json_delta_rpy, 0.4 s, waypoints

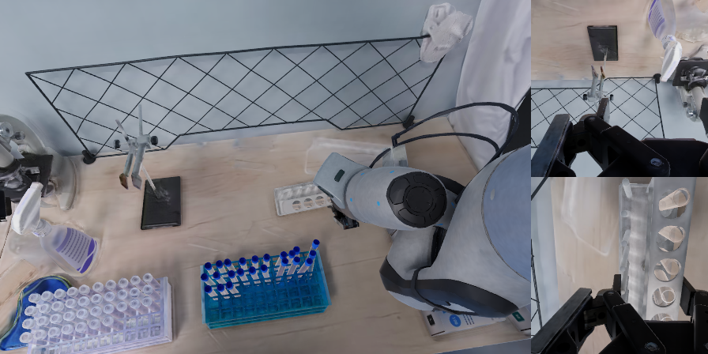R 492 -147 93, 54 4 -84, -84 -7 -54, 55. L 351 357 402, 50 0 -86, 0 100 0, 88. Camera 135 48 735, 54 -7 -84, -13 -99 0

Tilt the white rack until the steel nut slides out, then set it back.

{"right": {"position": {"x": -1.8, "y": -0.8, "z": 0.0}, "rotation": {"roll": 0.2, "pitch": 0.1, "yaw": -0.5}, "grip": 0.18}}
